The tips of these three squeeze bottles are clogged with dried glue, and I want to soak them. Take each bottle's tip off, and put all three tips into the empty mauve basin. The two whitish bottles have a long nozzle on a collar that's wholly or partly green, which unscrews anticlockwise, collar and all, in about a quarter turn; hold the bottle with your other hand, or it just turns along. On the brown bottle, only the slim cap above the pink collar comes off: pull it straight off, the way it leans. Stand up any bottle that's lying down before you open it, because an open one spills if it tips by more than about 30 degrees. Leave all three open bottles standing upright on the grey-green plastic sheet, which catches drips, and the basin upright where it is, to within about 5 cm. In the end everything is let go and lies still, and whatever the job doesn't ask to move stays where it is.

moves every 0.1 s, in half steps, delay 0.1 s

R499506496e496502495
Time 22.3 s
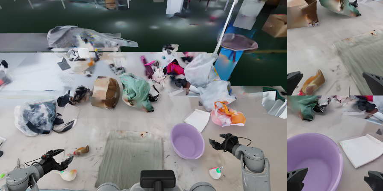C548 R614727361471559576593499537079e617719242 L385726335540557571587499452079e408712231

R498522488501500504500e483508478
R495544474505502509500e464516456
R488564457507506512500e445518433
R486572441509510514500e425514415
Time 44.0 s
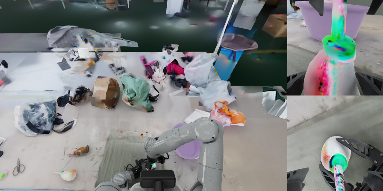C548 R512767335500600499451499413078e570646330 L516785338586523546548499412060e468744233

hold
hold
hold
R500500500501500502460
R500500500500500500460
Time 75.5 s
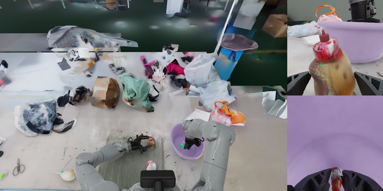C548 R588787369515598485430500428017e586659332 L515778379596510527527502404056e418716315

hold
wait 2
R499500503500500500528
R499500503500500500528
R498494501500500500521
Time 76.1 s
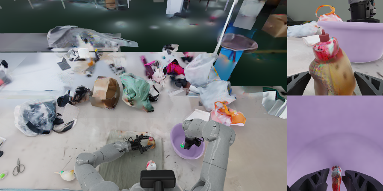C548 R588787369515598485430500428032e586659332 L515778379596510527527502404056e418716315

R499488498
R496460501
R498436505
R498412511
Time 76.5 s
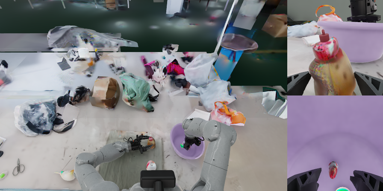C548 R587783369514598485430499428044e586655331 L515778379596510527527501404056e418716315

R498400511
R497396514e471428468
R497396514e464430467
R499410513
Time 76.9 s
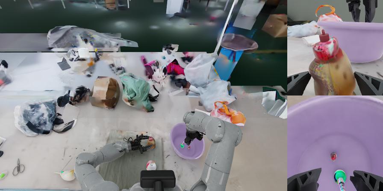C548 R585764370514598484430498428044e583643325 L515778379596510527527501404056e418716315

R502424510
R504458505
R506484504e487488494
R506498500e489496500
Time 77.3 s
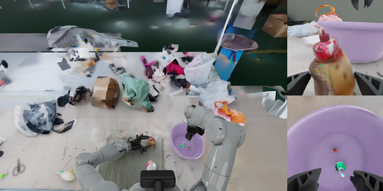C548 R584752372514598485430499428044e580636321 L515778379596510527527501404056e418716315

R504498500
hold
hold
L500500500500500500524
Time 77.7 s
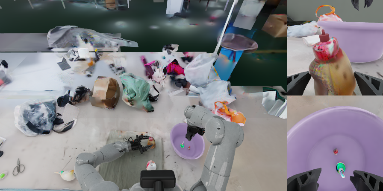C548 R585752372515598485430500428044e579636321 L515778379596510527527501404056e418716315

L500500500500500500524
L500498500500500500519
L503494501
L503494501
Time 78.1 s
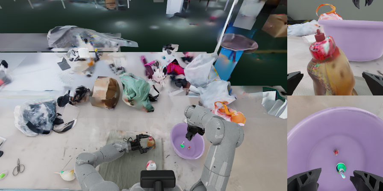C548 R585751372515598485430500428044e579636321 L515779379596511527527501404078e417716314

L503496501
L503496501
L490486497
L481474494
L463460492
L455446487
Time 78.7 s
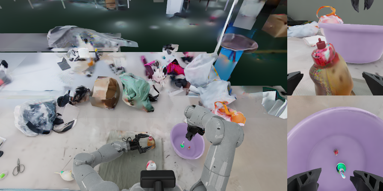C548 R585751372515598485430500428044e579636321 L511774377596510527527501404078e413713312

L451430489
L455420489
L476424494
L493432498
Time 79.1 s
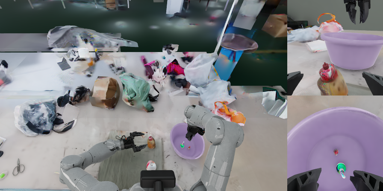C548 R585751372515598485430500428044e579636321 L502760375596511527527501404078e405705307

L504460499
L501484502
hold
hold
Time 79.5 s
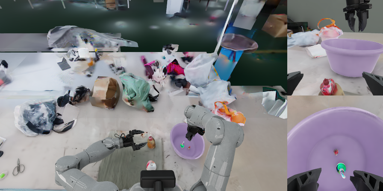C548 R585751372515598485430500428044e579636321 L503755375596510527527502404078e402702305

hold
L492498512499496498500e499498498
L470486539497484499500e492490490
L434474574494466502500e482478479
L397456602493450503500e473468467
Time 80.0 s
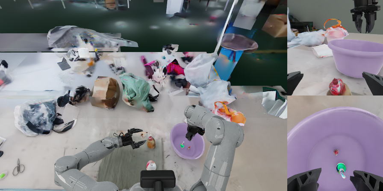C548 R585751372515598485430500428044e579636321 L496752383591511539539499408078e400699302

L364442617492440501500e469462456
L328432618489430500500e467458446
L294426605487422499500e467456435
L271422579485420495500e469458424
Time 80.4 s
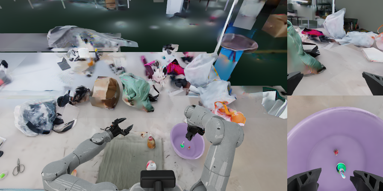C548 R585751372515598485430500428044e579636321 L460741408560518578580491441078e394692291

L259426546485420493500e475462417
L255432506482420492500e482468411
L268442467481422488500e488476404
L292454435480428486500e495484406
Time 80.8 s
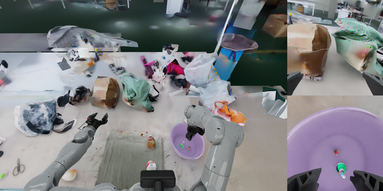C548 R585751372515598485430500428044e579636321 L408728410507529595598480499078e390685273

L321470411479438484500e502492408
L351480398480446482500e508500414
L383490394481454484500e512506423
L416494401482462485500e513510433
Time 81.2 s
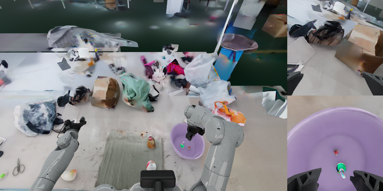C548 R585751372515598485430500428044e579636321 L378726392476544586588473539078e391684258

L443498417486472486500e513512448
L464498439492482490500e511510462
L480500463496490495500e506506476
L493498488e504502492
